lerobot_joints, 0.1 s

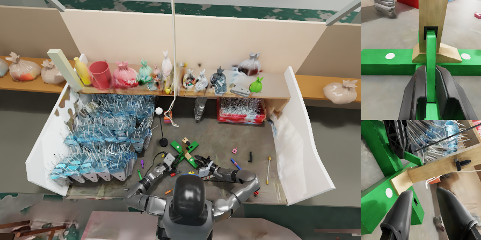R joints -88 -68 117 -12 5 -14 -35, 295 -31 88, 49 86 -17, 42 -6 91, 27. L joints -21 53 -33 -11 -45 4 -5, 313 68 47, 72 -65 -25, -67 -74 -1, 10. Camera -134 31 1120, 56 4 -83, 7 -100 1
{"right_j1.pos": -88.1, "right_j2.pos": -67.7, "right_j3.pos": 117.3, "right_j4.pos": -12.5, "right_j5.pos": 5.5, "right_j6.pos": -14.4, "right_j7.pos": -35.2, "right_grip.pos": 33, "left_j1.pos": -21.3, "left_j2.pos": 52.5, "left_j3.pos": -33.4, "left_j4.pos": -11.0, "left_j5.pos": -45.1, "left_j6.pos": 4.4, "left_j7.pos": -5.1, "left_grip.pos": 12}

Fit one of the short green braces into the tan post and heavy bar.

{"right_j1.pos": -88.1, "right_j2.pos": -67.7, "right_j3.pos": 117.3, "right_j4.pos": -12.5, "right_j5.pos": 5.5, "right_j6.pos": -14.4, "right_j7.pos": -35.2, "right_grip.pos": 34, "left_j1.pos": -21.2, "left_j2.pos": 52.5, "left_j3.pos": -33.4, "left_j4.pos": -10.9, "left_j5.pos": -44.9, "left_j6.pos": 4.2, "left_j7.pos": -5.1, "left_grip.pos": 0}
